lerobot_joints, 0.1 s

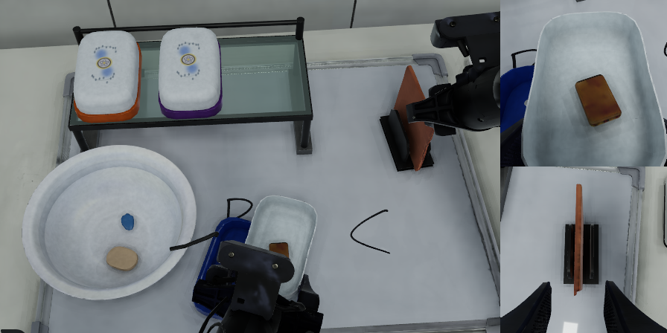R joints 12 96 -68 -3 36 5, 414 -241 162, 50 7 -86, 12 -99 -1, 35. L joints -69 114 -48 -79 -39 38, 259 -21 52, 73 -25 -64, -32 -95 -1, 77. Camera 2 7 729, 52 -2 -85, -5 -100 -1
{"right_j1.pos": 12.3, "right_j2.pos": 95.7, "right_j3.pos": -67.7, "right_j4.pos": -3.3, "right_j5.pos": 36.2, "right_j6.pos": 5.5, "right_grip.pos": 35, "left_j1.pos": -68.9, "left_j2.pos": 113.7, "left_j3.pos": -47.7, "left_j4.pos": -79.1, "left_j5.pos": -38.6, "left_j6.pos": 38.3, "left_grip.pos": 77}

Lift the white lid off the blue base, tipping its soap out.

{"right_j1.pos": 12.3, "right_j2.pos": 95.7, "right_j3.pos": -67.7, "right_j4.pos": -3.3, "right_j5.pos": 36.2, "right_j6.pos": 5.5, "right_grip.pos": 36, "left_j1.pos": -68.9, "left_j2.pos": 115.7, "left_j3.pos": -53.1, "left_j4.pos": -83.9, "left_j5.pos": -37.5, "left_j6.pos": 44.5, "left_grip.pos": 66}
